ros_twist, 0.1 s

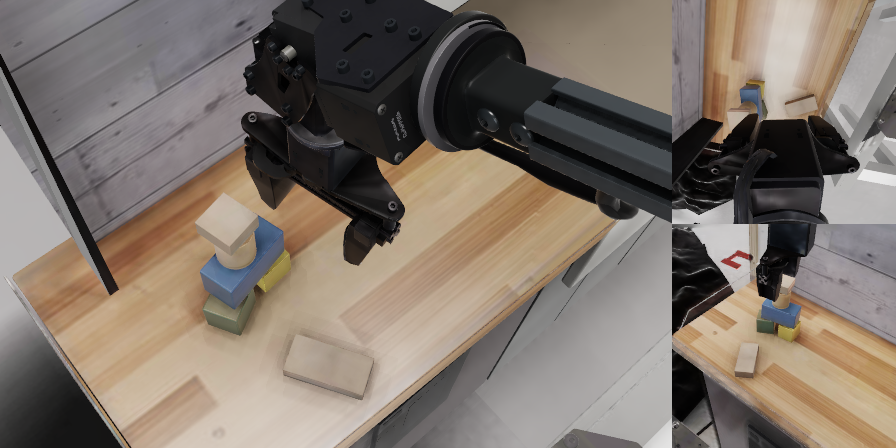R 263 16 153, 1 1 -100, -98 -21 -1, 49. Camera 94 157 568, 34 -31 -89, -67 -75 1

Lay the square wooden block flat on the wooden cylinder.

finished: true
